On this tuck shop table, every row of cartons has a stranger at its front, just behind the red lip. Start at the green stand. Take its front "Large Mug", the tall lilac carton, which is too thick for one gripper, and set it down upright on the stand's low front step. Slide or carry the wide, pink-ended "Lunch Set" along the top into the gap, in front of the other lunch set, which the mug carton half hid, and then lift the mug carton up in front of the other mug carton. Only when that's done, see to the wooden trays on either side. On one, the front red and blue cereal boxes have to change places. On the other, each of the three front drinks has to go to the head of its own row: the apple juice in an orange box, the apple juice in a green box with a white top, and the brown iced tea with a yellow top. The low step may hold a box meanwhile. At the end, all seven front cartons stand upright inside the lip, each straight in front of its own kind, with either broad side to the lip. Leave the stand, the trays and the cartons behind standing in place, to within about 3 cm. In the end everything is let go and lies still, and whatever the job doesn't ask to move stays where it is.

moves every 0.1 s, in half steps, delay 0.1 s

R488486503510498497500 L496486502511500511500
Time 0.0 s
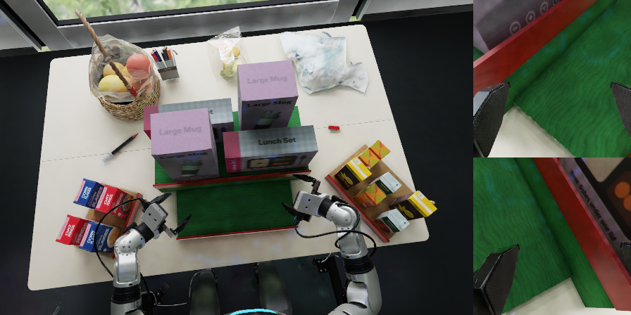C571 R535706290431551552535461585082e574690223 L460711282564542565570503429082e436694206

R473474508522494493500 L492472503523502522500
R463464510531492490500 L487458507532502530500
R461460511535490488500 L485452511536502532500
R459458511535490488500 L485448511536500532500
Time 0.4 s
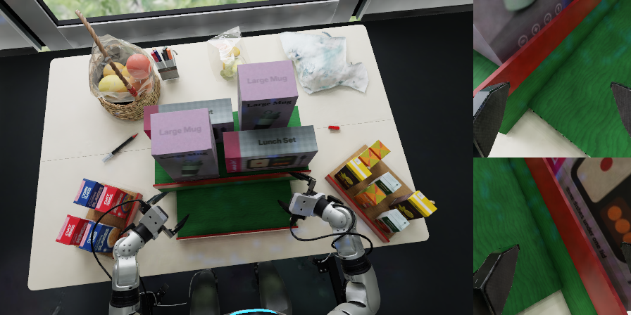C571 R530701292431546556530448580082e573691224 L458706283559541570567523430082e435693204

R459458509535490488500 L483448513536500532500
R457456509535490490480 L483444515536502532480
R457456509535492490480 L483442517536502532480
R457456509535492490489 L485440521536502532489
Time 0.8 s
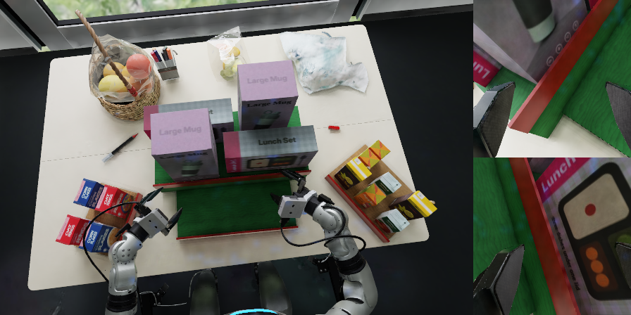C571 R523694294431538561522431569064e572691226 L455697285552537577560549437064e434691204

R459458509535492488500 L484436523536500530500
R457456509535490490500 L484438523536500532500
R455456509535490490500 L482442523536500532500
R455454507535492490500 L482442523536500532500
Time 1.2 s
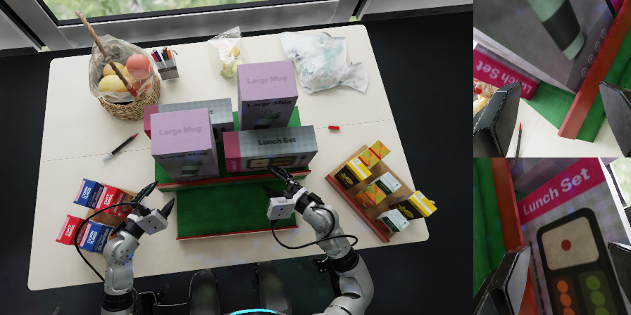C571 R516687296429529564515417554063e570690230 L453687289547529583548571449062e433689206

R455456507535492490500 L480446523536500530500
R455454509535492490500 L481446521534500530500
R453454511535492492500 L481446519534500532500
R455454515535494492500 L483446519534500532500
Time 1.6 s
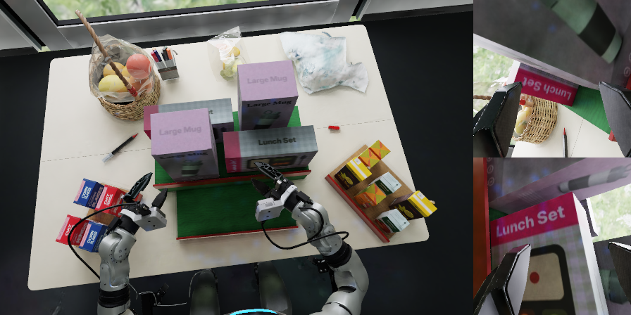C571 R508678297427519566508407536063e567689235 L451678292543520588532588465062e432687208

R455456515535494492500 L483448519536500530500
R453454517535492492500 L483450519534500530500
R451454517535492492500 L485454517534500532500
R451452519535492492500 L485454515534500532500
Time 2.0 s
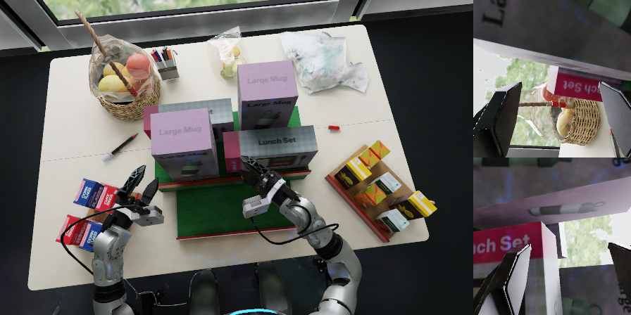C571 R499670300424508565503401516063e562686241 L448669296541508591514598485062e431685212

R451452521534494494500 L485454515534500530500
R469470516522496495500 L487470509521500519500
R487488507510500497500 L492488503509498509500
R498496502 L496496502
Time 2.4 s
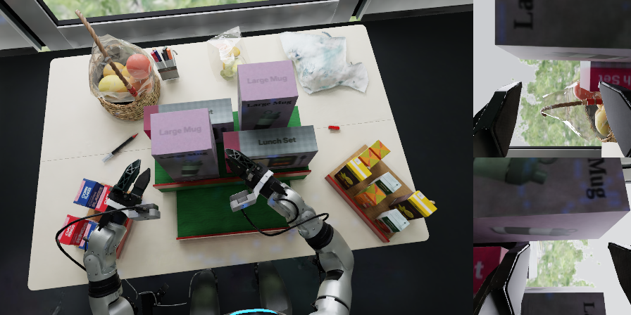C571 R493665303422502563500400503063e558684245 L447664297541501591501600498062e431683214

R498492502 L498494502
R498492500 L500494500
R498492500 L500494500
R498494500 L500494500
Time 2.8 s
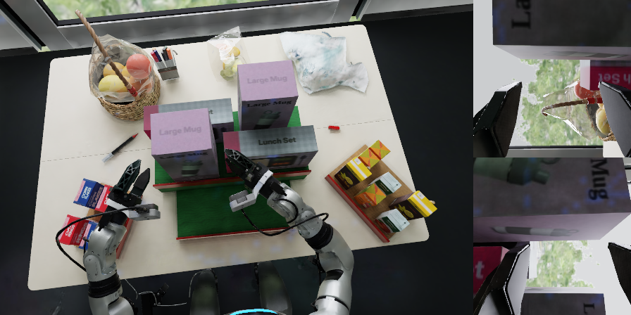C571 R493664303422502563499400502063e558684245 L447664297541501591500600499062e431683214

R498494500 L498496500
R498496500
hold
hold
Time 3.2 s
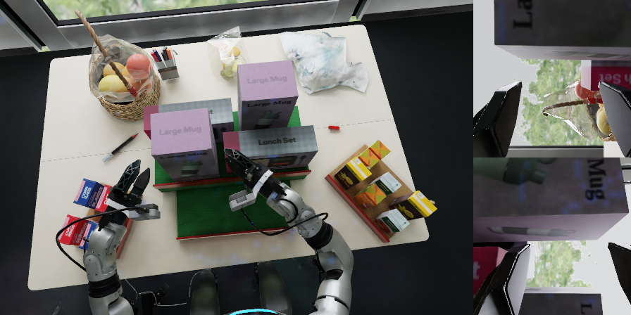C571 R493664303422501563500400501063e557683246 L447664297541501591501600499062e431682216

hold
R495498522 L502496524
R487498543 L505496546
R484502557 L504508560
R486510557 L502522560492500501500
R489510549 L503524552492500501500
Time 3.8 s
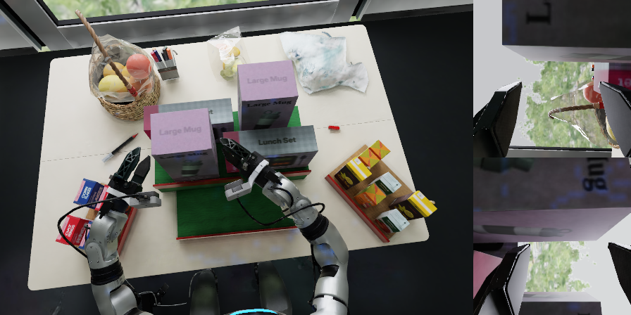C571 R490662311423500563500400500063e553679249 L448660306541498591501600502062e433680222

R491510542 L503522544494500502500
R476508522 L522522528494500502500
R461508507 L539518515
R451502485500492500500 L554508504498508502500
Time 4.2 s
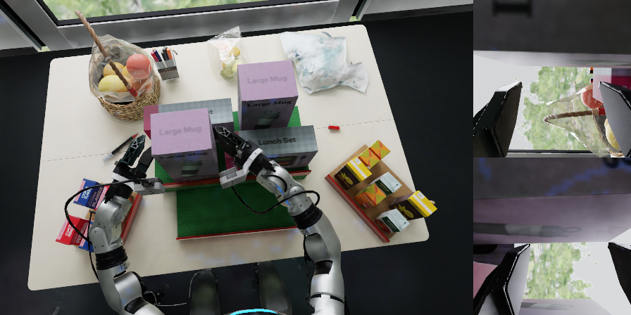C571 R485663315422501563500400501063e548676252 L451662312541500591501600500062e436679228

R452496473502486500500 L558502498502514504500
R445494460504478500500 L559502494502518504500
R433492449504474500500 L569502491504524504500
R437464450504474498500 L565472490504524504500
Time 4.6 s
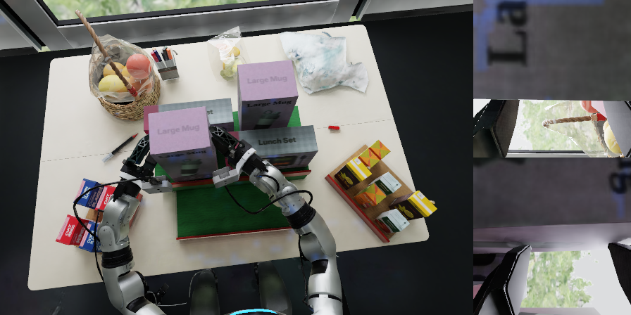C571 R484663316423501564501400502063e546675253 L453662313540500592502600499062e437679229

R443436450504474498500 L561444490504524504500
R443410446506474500500 L561418484504524504500
R448396442508474503500 L562402478508524503500
R455420417506472502500 L561426450506526502500
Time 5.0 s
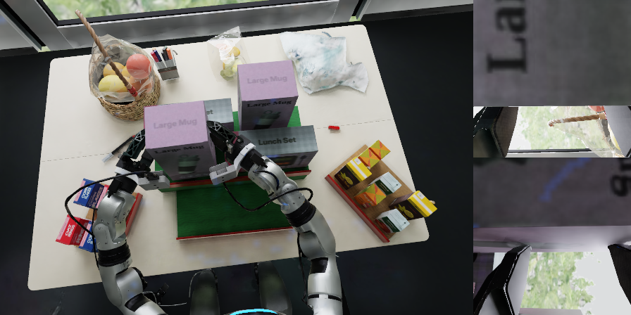C571 R483653316424503565498400503062e546672254 L452652313539503592500600497062e436676229

R463446393506472502500 L561448424508528503500
R461462395506472502500 L561464428508528503500
R467472394506474502500 L559472424510526503500
R471480388506474502500 L556478414510526503500
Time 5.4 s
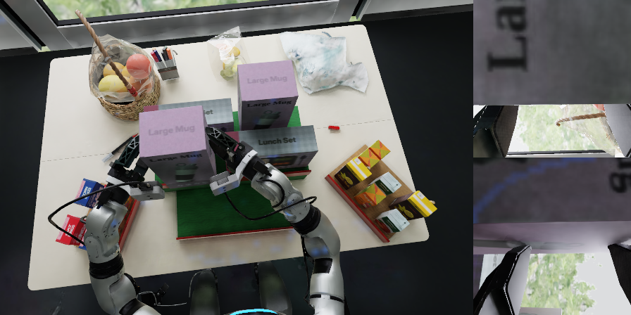C571 R484648307422504562498400504062e548672253 L453648304542503591501600496062e433675225

R471486394506474502500 L554482417510526505500
R475482394508476503500 L552478413510526505500
R479486390506476502500 L552480407510526505500
R481490400506478500500 L550484415510524507500
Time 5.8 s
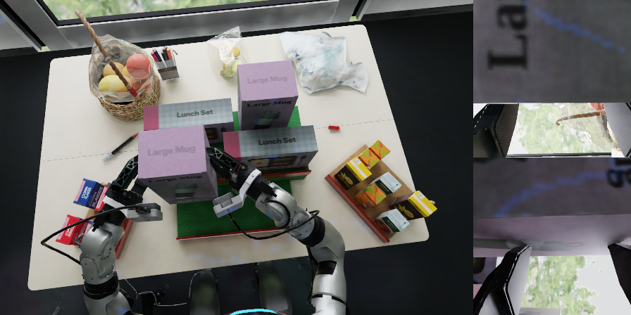C571 R485648294419504558498400505062e552676251 L454648292545504589501600495062e430678216

R482504405508480501500 L550496417512524507500
R486520405508482501500 L550512415512524507500
R485522419506482500500 L549514427510524507500
R482534439506484502500 L546528449512522507500
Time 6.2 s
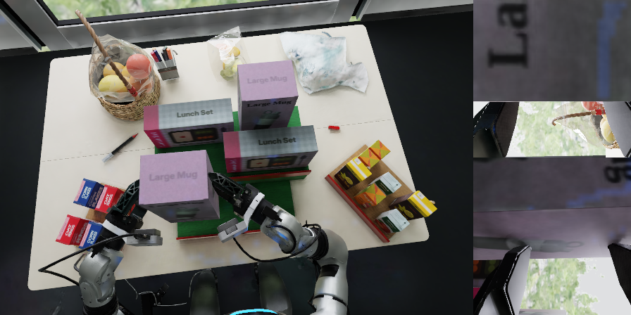C571 R486651282417504556499400504062e555682247 L455651281548503588502600496062e430683208

R481556457506484502500 L544548465512520507500
R480554465506484500500 L542550473509518509500
R476552468508484501500 L541548481511518509500
R476558472508486503500 L541556487512518507500
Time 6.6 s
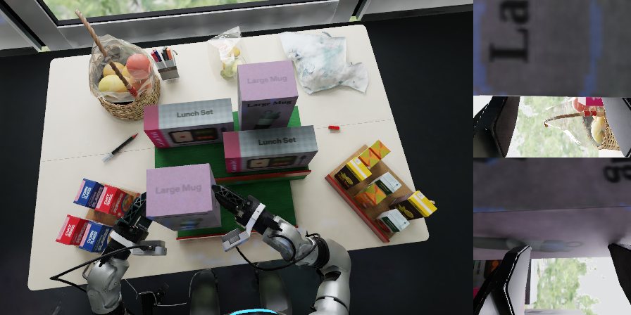C571 R487660281417502555500400503062e558688242 L456659278549501587502600498062e433690203

R476556474504488502500 L539556489508518507500
R476552472506486500500 L541554489508518507500
R474554470506484502500 L541556489508518505500
R474556470504484502500 L541562487506518504500
